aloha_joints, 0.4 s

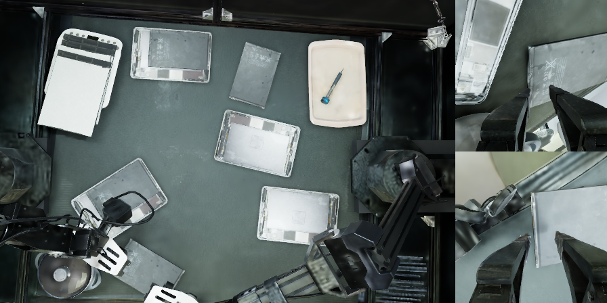R joints 29 48 -34 -8 59 -25, -279 77 27, -3 30 -95, 54 81 23, 26. L joints -29 0 52 -35 16 -59, -198 204 29, -35 -27 -90, -41 -82 40, 19. Camera 6 -12 840, 7 -6 -100, 0 -100 6
[-0.507, 0.006, 0.912, -0.616, 0.284, -1.023, 0.31, 0.510, 0.844, -0.602, -0.147, 1.028, -0.428, 0.42]

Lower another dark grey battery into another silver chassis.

[-0.505, 0.022, 0.911, -0.641, 0.283, -0.990, 0.28, 0.512, 0.844, -0.594, -0.150, 1.016, -0.423, 0.44]
